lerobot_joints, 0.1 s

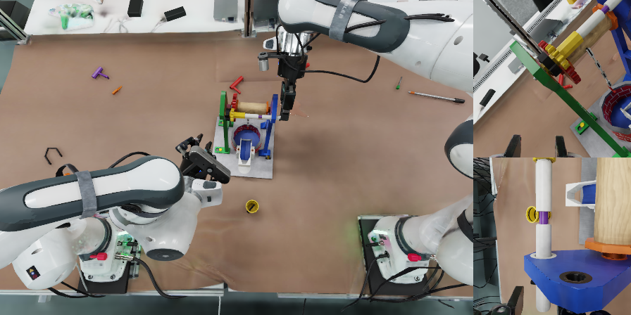R joints 47 22 -13 -87 29 78 -52, 349 -105 291, -64 6 -76, 76 -6 -65, 31. L joints -53 -24 -23 -157 74 131 -82, 265 142 280, 88 -11 -46, -41 -68 -61, 31. Camera -10 28 930, 33 2 -94, 0 -100 -3
{"right_j1.pos": 47.3, "right_j2.pos": 22.3, "right_j3.pos": -12.5, "right_j4.pos": -87.5, "right_j5.pos": 28.6, "right_j6.pos": 78.4, "right_j7.pos": -52.1, "right_grip.pos": 37, "left_j1.pos": -53.5, "left_j2.pos": -24.0, "left_j3.pos": -23.2, "left_j4.pos": -157.0, "left_j5.pos": 74.2, "left_j6.pos": 131.2, "left_j7.pos": -82.3, "left_grip.pos": 36}

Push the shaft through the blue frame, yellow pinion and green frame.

{"right_j1.pos": 50.4, "right_j2.pos": 16.6, "right_j3.pos": -12.9, "right_j4.pos": -94.3, "right_j5.pos": 24.1, "right_j6.pos": 86.5, "right_j7.pos": -51.0, "right_grip.pos": 37, "left_j1.pos": -53.5, "left_j2.pos": -24.0, "left_j3.pos": -23.2, "left_j4.pos": -157.0, "left_j5.pos": 74.2, "left_j6.pos": 131.2, "left_j7.pos": -82.3, "left_grip.pos": 35}
